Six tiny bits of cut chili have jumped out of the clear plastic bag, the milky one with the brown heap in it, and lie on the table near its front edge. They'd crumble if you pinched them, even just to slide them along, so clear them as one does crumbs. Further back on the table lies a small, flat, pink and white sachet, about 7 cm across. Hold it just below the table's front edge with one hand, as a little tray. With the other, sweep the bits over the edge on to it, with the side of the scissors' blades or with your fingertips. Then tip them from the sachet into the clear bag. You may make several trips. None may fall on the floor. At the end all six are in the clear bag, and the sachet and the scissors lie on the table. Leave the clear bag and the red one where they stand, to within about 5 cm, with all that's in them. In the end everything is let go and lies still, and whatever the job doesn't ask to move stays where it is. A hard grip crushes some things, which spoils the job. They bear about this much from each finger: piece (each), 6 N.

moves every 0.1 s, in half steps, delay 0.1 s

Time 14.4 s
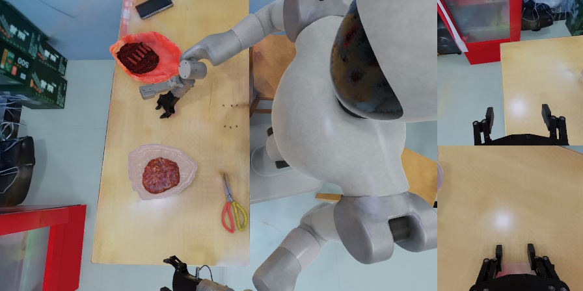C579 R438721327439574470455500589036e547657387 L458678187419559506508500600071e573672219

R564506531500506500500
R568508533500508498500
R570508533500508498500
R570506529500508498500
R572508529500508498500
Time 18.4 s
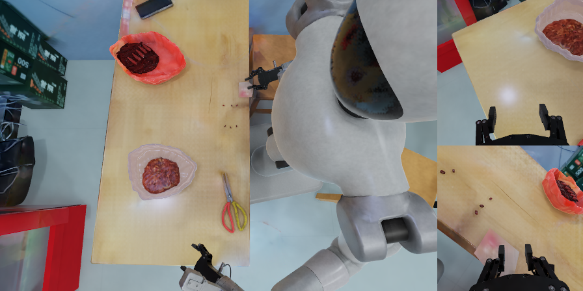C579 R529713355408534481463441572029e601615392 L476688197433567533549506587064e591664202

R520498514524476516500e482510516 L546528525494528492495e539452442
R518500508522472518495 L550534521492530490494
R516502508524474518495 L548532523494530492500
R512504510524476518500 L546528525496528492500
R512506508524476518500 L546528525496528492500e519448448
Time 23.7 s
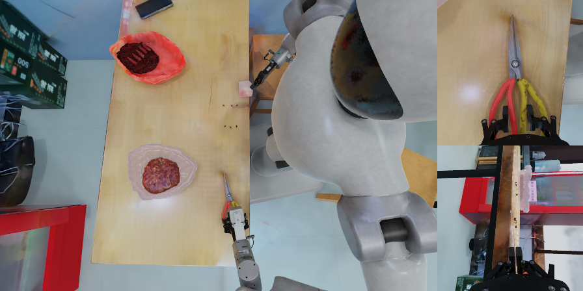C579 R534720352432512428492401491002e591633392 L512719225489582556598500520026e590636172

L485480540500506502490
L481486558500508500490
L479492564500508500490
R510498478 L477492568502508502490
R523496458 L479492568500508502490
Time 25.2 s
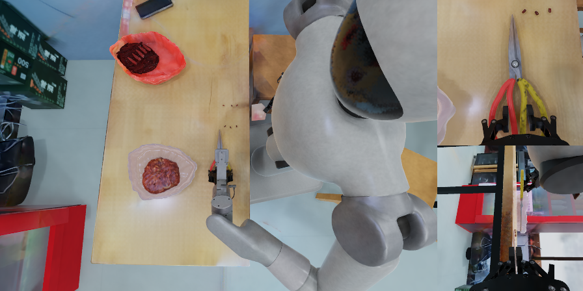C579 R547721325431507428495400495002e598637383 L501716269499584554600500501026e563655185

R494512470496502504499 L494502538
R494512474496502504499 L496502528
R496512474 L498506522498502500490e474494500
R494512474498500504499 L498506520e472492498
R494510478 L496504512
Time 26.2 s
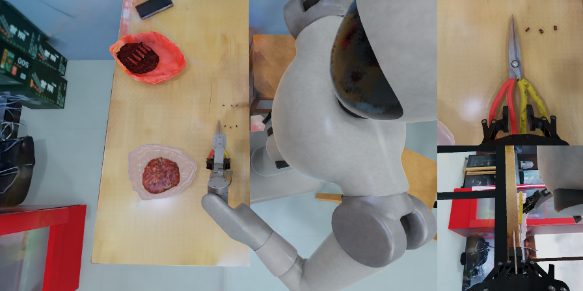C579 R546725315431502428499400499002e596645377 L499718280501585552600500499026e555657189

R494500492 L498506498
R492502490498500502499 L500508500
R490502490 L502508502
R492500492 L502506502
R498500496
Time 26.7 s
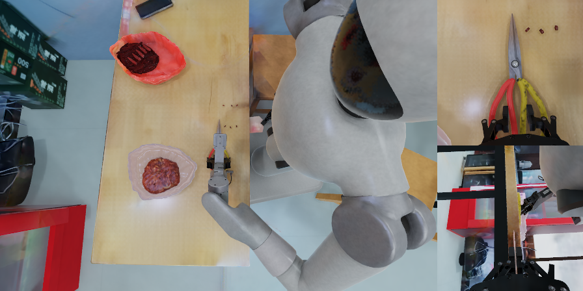C579 R545726314431500428500400500002e595647376 L499719280501585552600500498026e554657189

R498500496
R498500496
R498500496
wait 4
L520500500500508500490
L540500501500514500490
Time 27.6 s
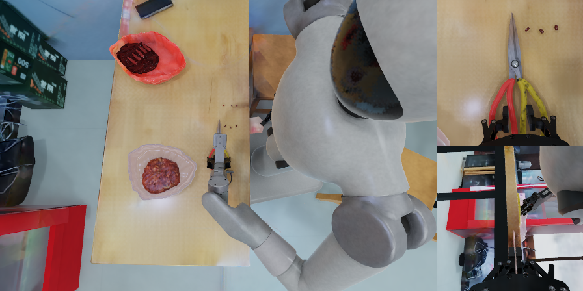C579 R544726313431500428500400500002e595647376 L500720280501585552600500497026e554657189

L550500499500516500490
L550500499500514500490
L550500497500510500490
L550500497
L550500497
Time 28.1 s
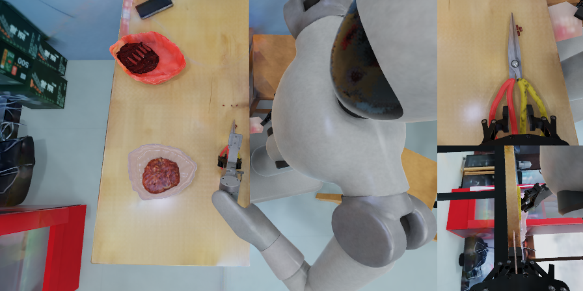C579 R544726313431500428500400500002e595647376 L512720280506585552599501487026e558655186

L550500499
L544500499
L540500499
L538500496
L538500496
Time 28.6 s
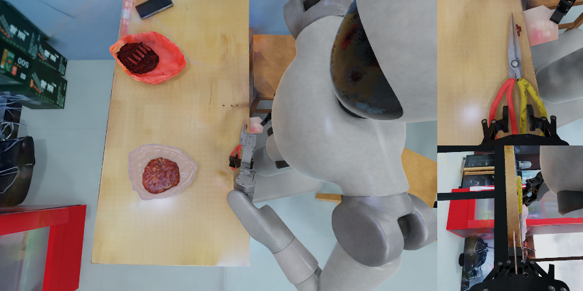C579 R544726313431500428500400500002e595647376 L523720280506585552599501486026e564653183

L522500498
Re492502508 L504490500
Re492502508 L492480500
L492484502
L486490502
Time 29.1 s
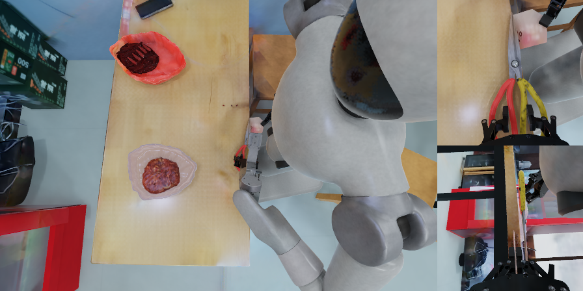C579 R544726313431500428500400500002e594647376 L526718280507585552599500486026e566652181

L486492502
L482494502
L486494502
L486494502
L486494502
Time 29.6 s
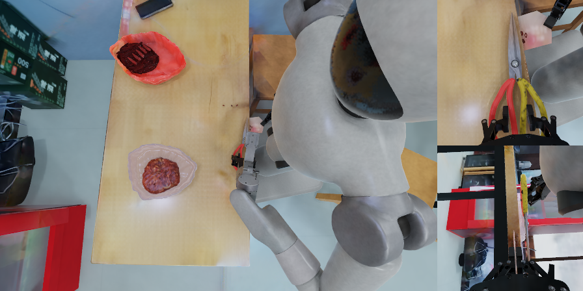C579 R544726313431500428500400500002e594647376 L524717281507585552599500486026e564653182

L486494502
L488496500
L492498500
L496498500
L496496500
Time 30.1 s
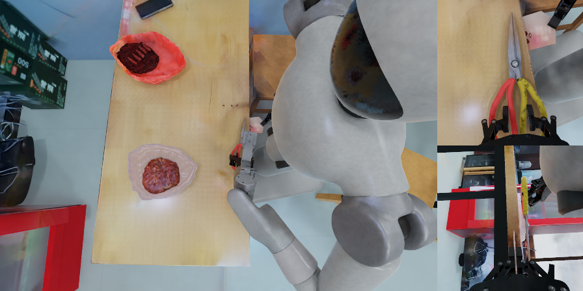C579 R544726313431500428500400500002e594647377 L522717281507585552599500486026e562653183

L496496500
L496496500
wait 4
R502498502 L478498514500504500490
R506498504 L454498527
R506498516 L440498535498506502490
R506500526502500498499 L442498535498506500490
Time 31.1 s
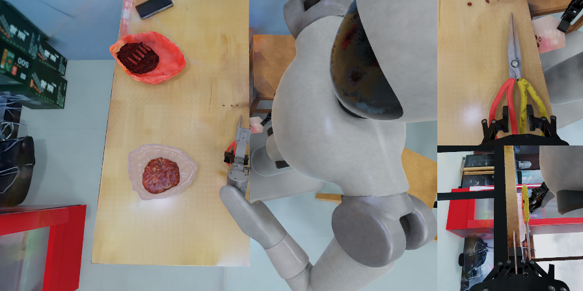C579 R544725314431500428500400500002e594647377 L516716284508585552599500484026e557655187

R505502540 L442496535500506500490
R505500544504500496499 L444498535
R505498546 L446500535498504502490e432490531
R505498548504500496499 L448500537498506502490e430484531
R505498542 L448504535498506502490
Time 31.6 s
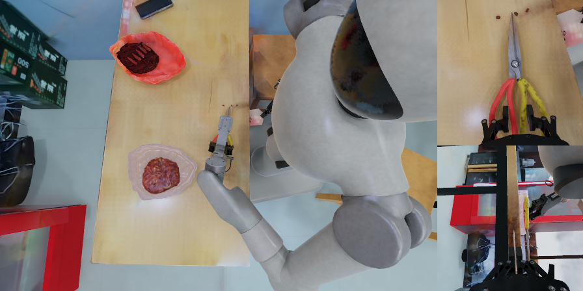C579 R545725323431504428498400497002e593644381 L502715294510585551598500480026e541657197

R506498536 L455506541498506500490
R504498522 L463508544498506500490
R502500514 L465510544500506502490
R500500508 L480514528e466486524
R498500506 L492516512e476486508
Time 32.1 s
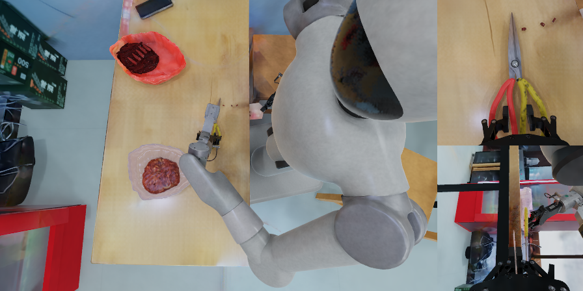C579 R545725329431506428496400495002e593641384 L492716304512586550597501475026e530656207

R500500504 L498518498
R500500504 L502518500
R500500504 L524512498
R500500504 L544508495
R500500504 L556506491
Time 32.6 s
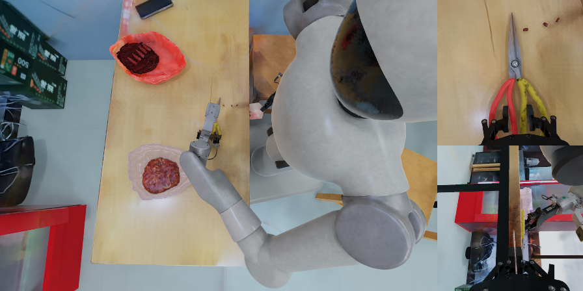C579 R545725329431506428495400495002e593641384 L493719305512586550597501475026e529655207

L554506491
L554504491e520502476
L554504491e520502476
L554506489
L556506491
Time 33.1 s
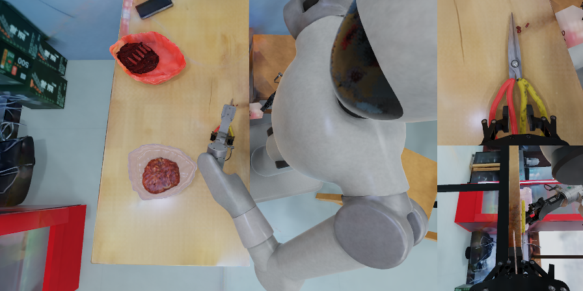C579 R545725329431506428496400495002e593641384 L506719303512586550597501475026e535656201

L556504491
L556504491
L548504491
L544504493
L540504493
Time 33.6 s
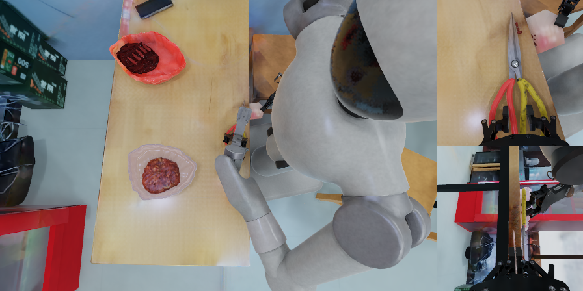C579 R545725329431506428496400495002e593641384 L518719302512586550597501475026e542657196

L540504493
L526504494
L508494498
L494486500
L494488500
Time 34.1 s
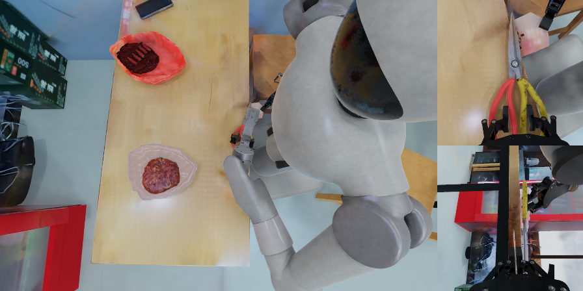C579 R545725329431506428496400495002e593641384 L524719301512586550597501475026e544657195

L490492500
L488496500
L484496500
L488498500
L490498500
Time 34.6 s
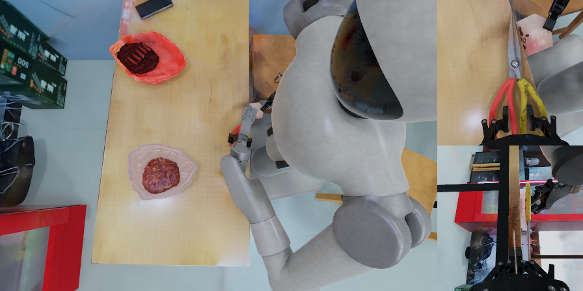C579 R545725329431506428496400495002e593641384 L521717301512586550597501475026e543656195

L490498500
L488496500
L490498500
L494500500
hold
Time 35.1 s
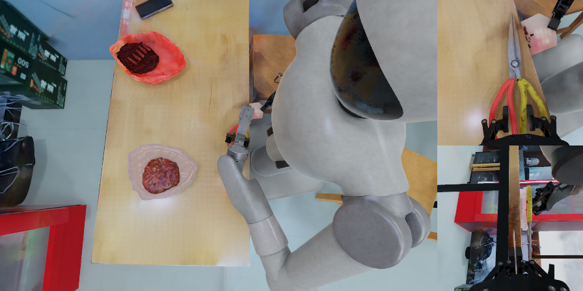C579 R545725329431506428496400495002e593641384 L519716301512586550597501475026e542656195

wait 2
R502498500500500500499 L490496478500496498490
R504498500 L481492458502492498490
R504488498 L475492444502490500490
R504480498498500502499 L479492444502488500490
R504470498496498504499 L485496438500488500490
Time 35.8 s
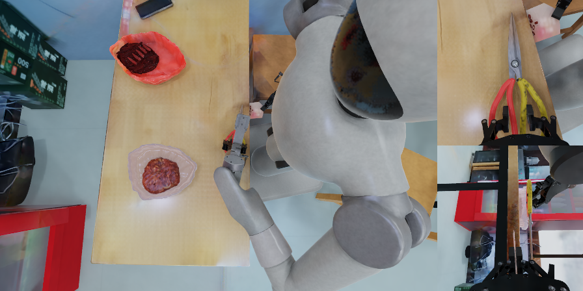C579 R545724329430506428496400495002e594640385 L515714293510585552598500480026e545653189

R504466498494498504499 L493500434500488500490
R492460498494498504499 L497502430500488500490
R488458496494498504499 L499502430500488500490
R480458498496496504499 L499504430500488500490
R476462498498494502499 L501504430500488500490
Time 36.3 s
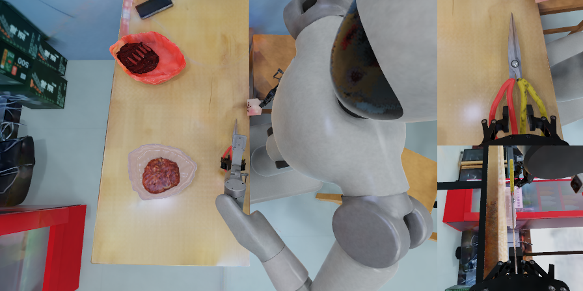C579 R541714329430500429501400500002e594635388 L513714277505584553600501490026e556646178

R464462496498492500499 L501504428500488500490
R458462493498492498499 L501502428500488500490
R452464489498492500499 L499502428500488498490e548466475
R452468483498492500499 L499504428500488498490e546466477
R450474477500492500499 L501506428500488500490
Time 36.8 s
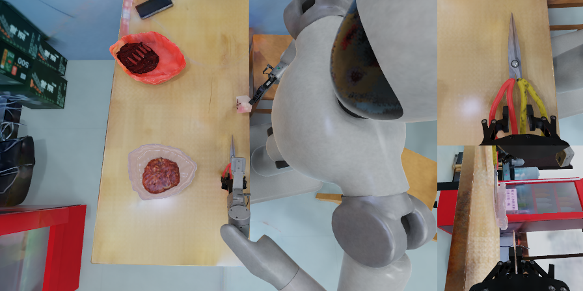C579 R528705329433498426501400501002e591630394 L513713260499584555600501500026e567637170

R450478473500492500499 L501506426498488500490
R446482467500494500499 L501504426498488498490
R444484463500494500499 L499504426500488500490
R446486463498494500499 L499504426500488500490
R446486463500494502499 L501506424498488498490
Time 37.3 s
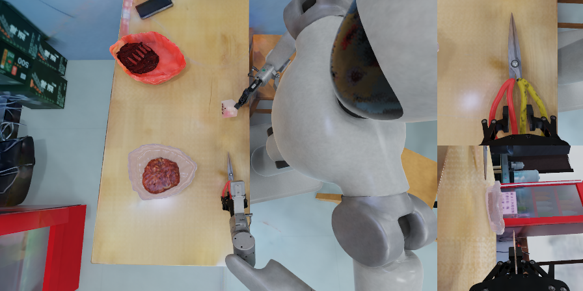C579 R514700322435498424501400501002e586631397 L512714242494583556599501510026e575626165

R444486461500494502499 L501510430498488500490
R444486461500494500499e466522508 L501514432498490500490
R444488463500492500499e464522506 L505522442498492498490
R446488461500492502499 L503528450498492498490
R444486461500494502499 L504526472
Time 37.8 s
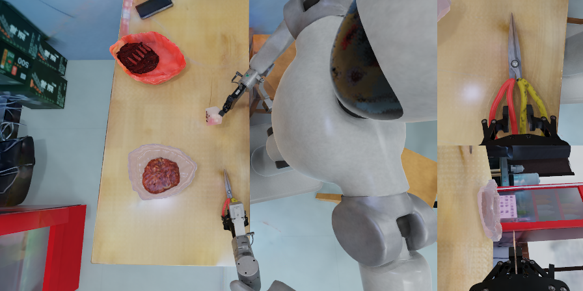C579 R499698314438499421501400501002e579636398 L512717227489583555598501519026e579619163

R445486459 L506524488
R447488457500494500499 L504514500500500500514
R449488455500494500499e464530494 L504506500500500500505
R451488451502494500499 L504502498500500500509
R453492449504494500499 L504502498
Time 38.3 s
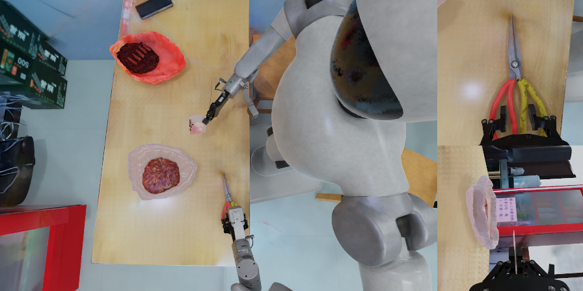C579 R484695305441499419500400501002e573644395 L512720225488583554598501520032e579619163

R455492445504496498499 L506488490
R457492443504496498499 L508474484
R461492439504494498499 L506464480
R463496438504496498499 L504462480
R465496434506496496499 L502454478498500500514
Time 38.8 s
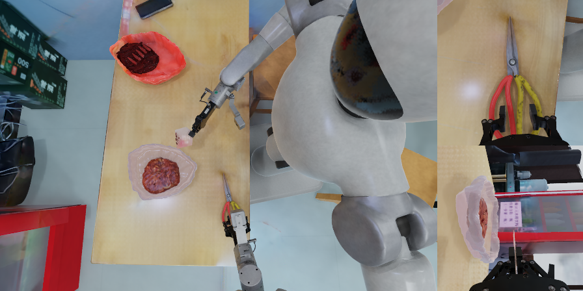C579 R472694293443505418497400496002e565652390 L513714222489583555598500520035e580614162

R469498434506496496499 L504448476498500500514
R469494434506496496499 L502446474500500500520
R469498434506496496499 L504446474500500500513
R469500434510496494499 L502446474498500502519
R471504436514496492499 L504448474498500502513
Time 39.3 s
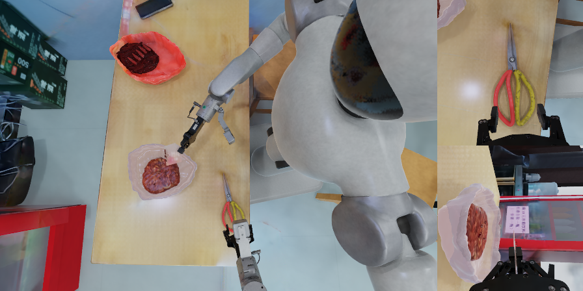C579 R463694278445513417492401489002e558660382 L514701217489583555598500521060e583602161

R483498458508498496499e468512484 L502468482498500500508
R490504472514498492499e472506492 L500490492
R494522476528496484499
R490516472530498482499
R490512472530498482499
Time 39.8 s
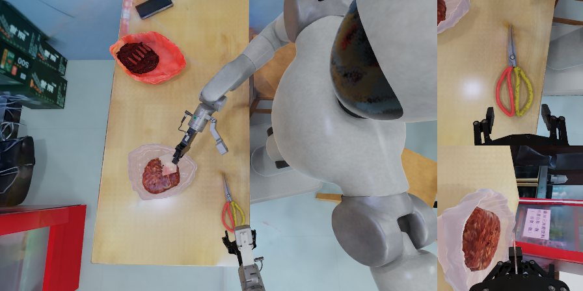C579 R458698270448534421481406472002e550664377 L514696214489583554598500521070e584596162

R496504480518498490499
R494500482516498490499
R498514484524498484499
R494500482518498490499
R496500484516498492499
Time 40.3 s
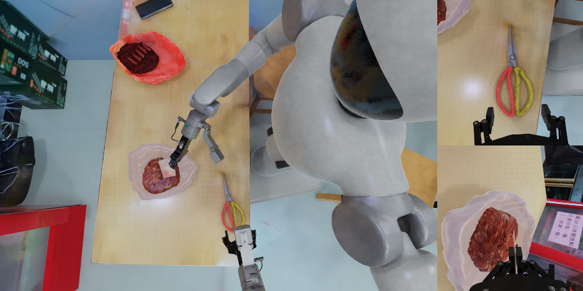C579 R456701266455556430469417454002e542666371 L514696214489583554598500521070e584596162

R498506488520498488499
R498504486520498488499
R496500488512498494499
R498502488512498494499
R500510492518498490499
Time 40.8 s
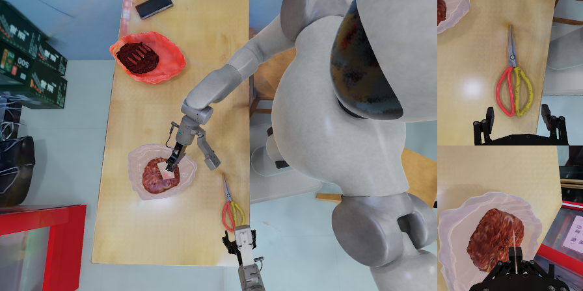C579 R455702264461569439462428443002e534667365 L514696214489583554598500521070e584596162

R498506488520498488499
R496502490514498492499
R496498492e476492498
R502504498e488494508
R500508504
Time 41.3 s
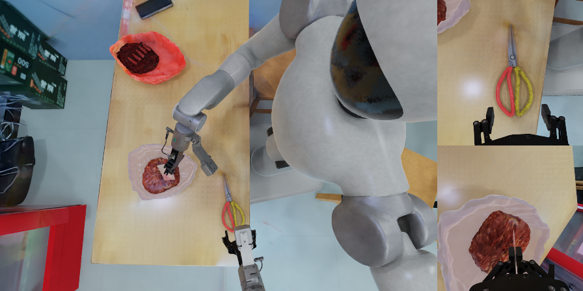C579 R455702262467577446457436436002e527667360 L514696214489583554598500521070e584596162

R502506502
R502506502
R504506502
R502504502
hold
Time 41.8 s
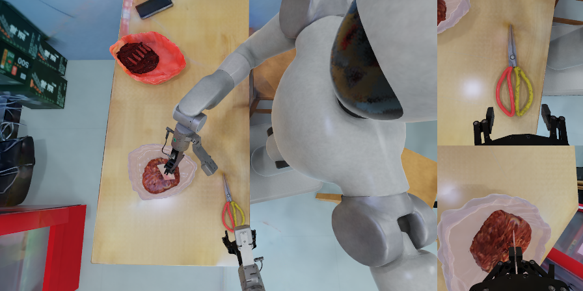C579 R455703263466578447458437435002e526666361 L514696214489583554598500521070e584596162

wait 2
R502474512
R504450522
R502438530
R502442534498502504499e483476548
R501460546496502504499e493470568
